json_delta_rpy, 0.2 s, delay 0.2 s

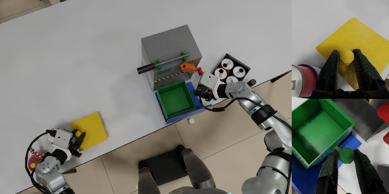R 361 -198 87, 45 45 -77, 70 -71 0, 22. L 352 281 77, 59 -50 -63, -65 -76 0, 20. Camera 175 81 869, 28 -10 -96, -33 -94 0

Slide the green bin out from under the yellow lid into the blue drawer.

{"right": {"position": {"x": 0.0, "y": -0.3, "z": 1.4}, "grip": 0.00}, "left": {"grip": 0.00}}
